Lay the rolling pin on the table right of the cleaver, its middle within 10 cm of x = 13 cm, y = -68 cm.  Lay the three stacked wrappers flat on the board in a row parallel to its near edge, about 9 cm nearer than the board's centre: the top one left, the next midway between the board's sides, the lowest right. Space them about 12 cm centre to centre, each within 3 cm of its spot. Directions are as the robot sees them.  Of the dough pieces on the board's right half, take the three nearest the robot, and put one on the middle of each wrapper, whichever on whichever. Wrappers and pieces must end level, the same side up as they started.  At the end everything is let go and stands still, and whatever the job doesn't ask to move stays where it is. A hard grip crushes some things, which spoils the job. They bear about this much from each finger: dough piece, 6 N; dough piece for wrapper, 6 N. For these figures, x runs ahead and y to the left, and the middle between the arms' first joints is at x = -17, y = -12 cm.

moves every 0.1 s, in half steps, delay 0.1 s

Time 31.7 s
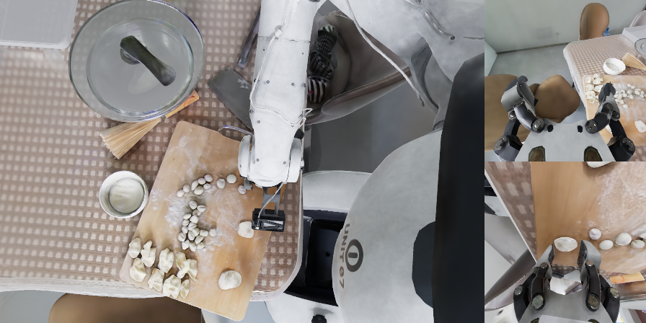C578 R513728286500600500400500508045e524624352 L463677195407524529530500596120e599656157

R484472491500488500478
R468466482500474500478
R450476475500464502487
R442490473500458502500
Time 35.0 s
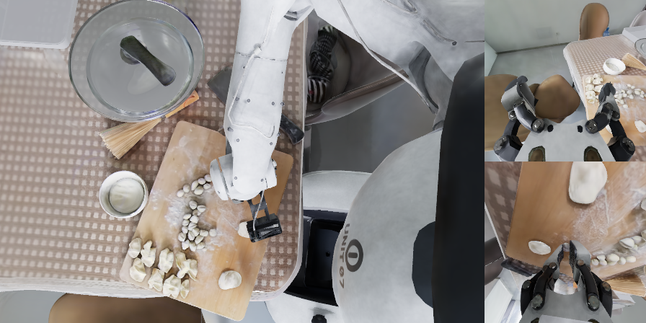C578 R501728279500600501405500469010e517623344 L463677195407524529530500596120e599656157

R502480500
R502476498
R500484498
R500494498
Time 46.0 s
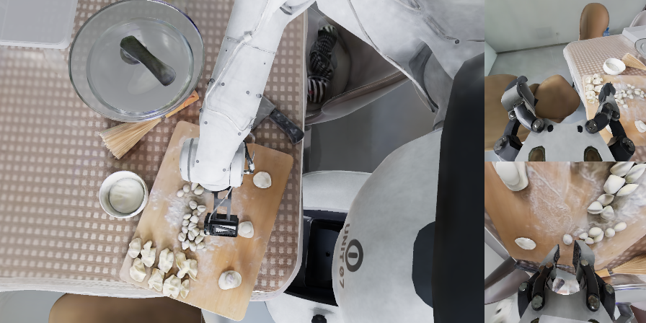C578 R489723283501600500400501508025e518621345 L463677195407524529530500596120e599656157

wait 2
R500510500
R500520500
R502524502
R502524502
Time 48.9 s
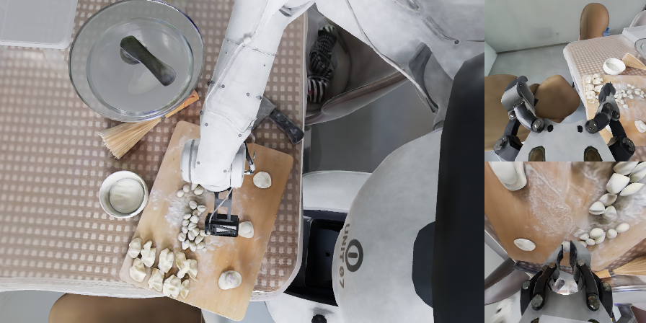C578 R489724283500600501400500508011e518621345 L463677195407524529530500596120e599656157

R538496505
R569496509
R592498510
R591502509
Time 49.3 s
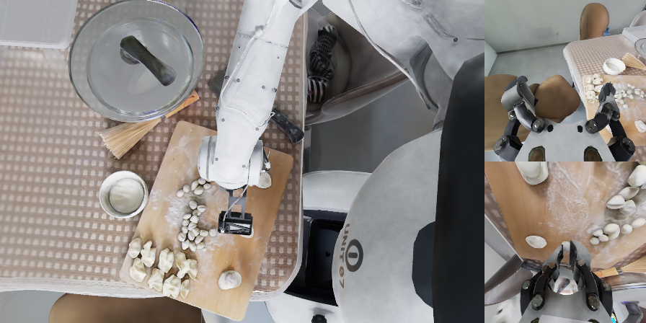C578 R498723284500600500400500508011e521622349 L463677195407524529530500596120e599656157

R581508507
R552516506
R533522504
R513520502
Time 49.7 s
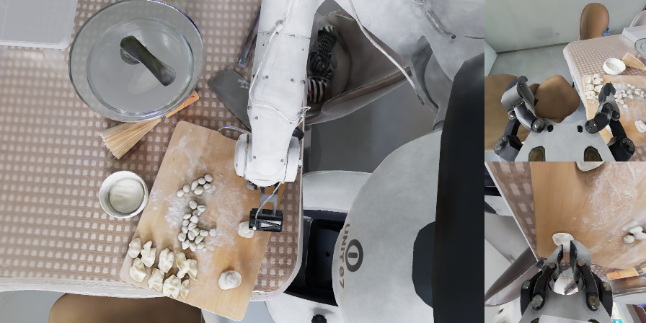C578 R511724285500600500400500508011e525623353 L463677195407524529530500596120e599656157

R506516501e507518503
R500510502500500500513e507514503
R500504502500500500513
R498500500500500500508
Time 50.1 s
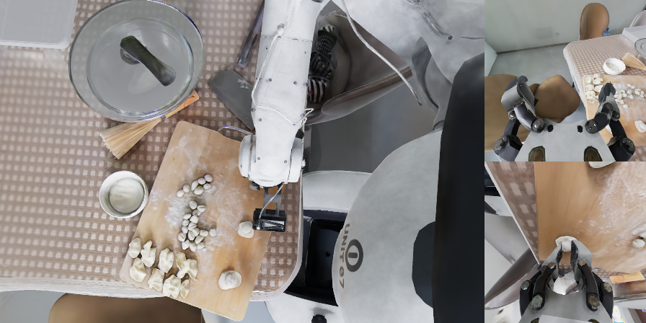C578 R513727286501600500400501507018e526626353 L463677195407524529530500596120e599656157

hold
hold
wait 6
R500486500
R500472500
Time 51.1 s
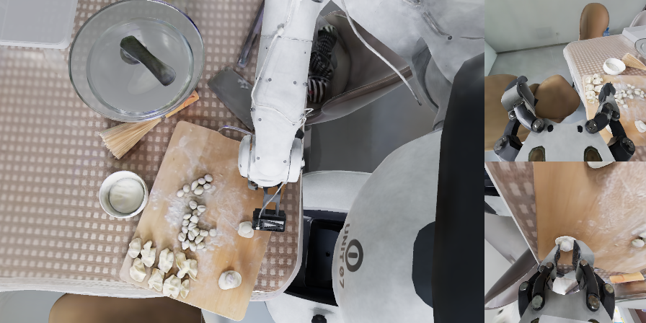C578 R513727286501600500400501508023e527626353 L463677195407524529530500596120e599656157

R497454505
R496442511
R488438545500500502527
R482440575498500502527
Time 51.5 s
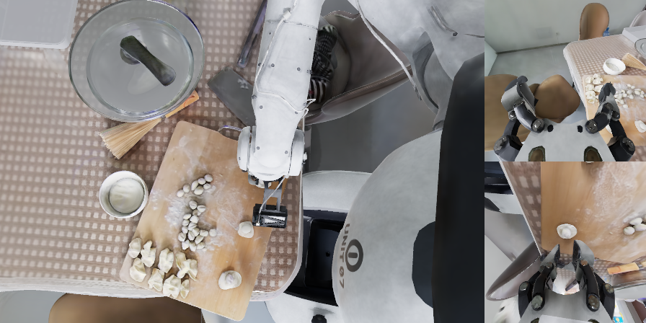C578 R513718289501600501400501507028e530621357 L463677195407524529530500596120e599656157

R478448596500502502516
R480454598
R482462585
R485468570e577494528
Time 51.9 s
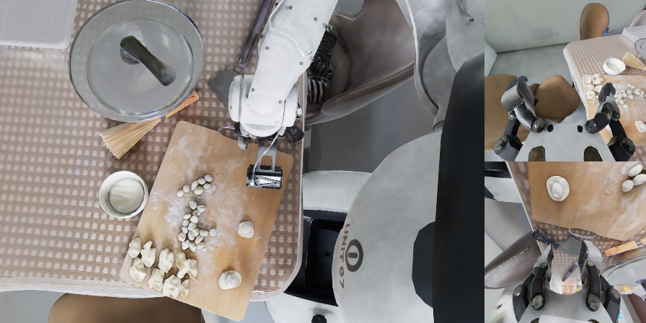C578 R509708307501600501400501506049e546613367 L463677195407524529530500596120e599656157

R490476551e556500517
R491484536
R493492518
R495496505
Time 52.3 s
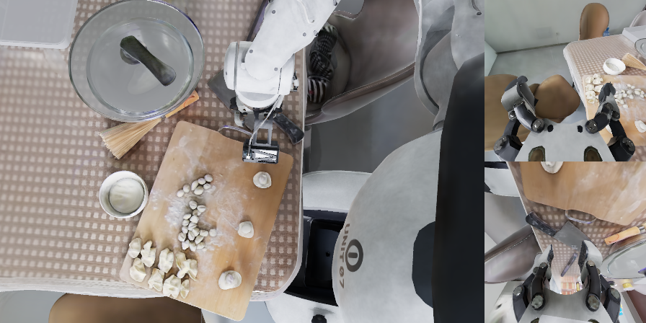C578 R508704317501600501400501507049e557613371 L463677195407524529530500596120e599656157

hold
hold
hold
hold
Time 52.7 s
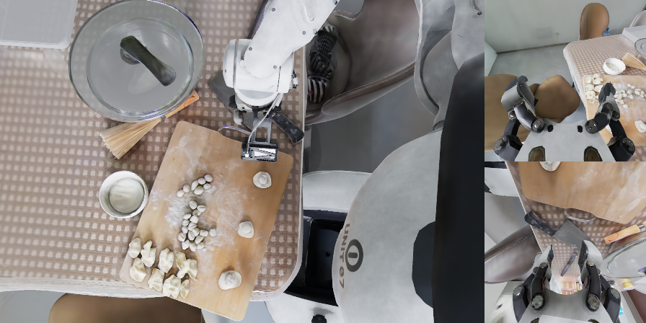C578 R508704317501600501400501507049e557612371 L463677195407524529530500596120e599656157

hold
hold
hold
hold
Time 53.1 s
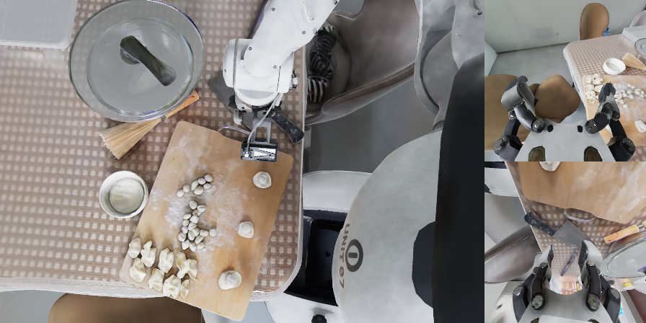C578 R507704317501600501400501507049e557612371 L463677195407524529530500596120e599656157

hold
hold
hold
hold
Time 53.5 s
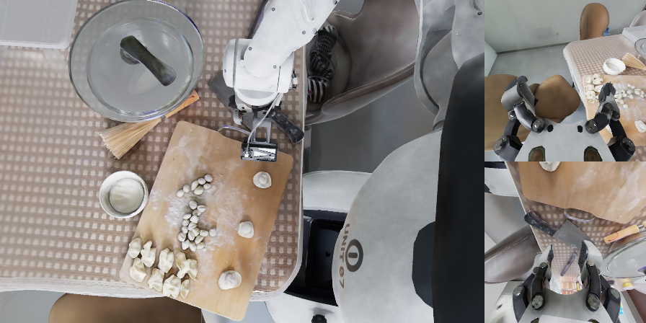C578 R507704317501600501400501507049e557612371 L463677195407524529530500596120e599656157

done
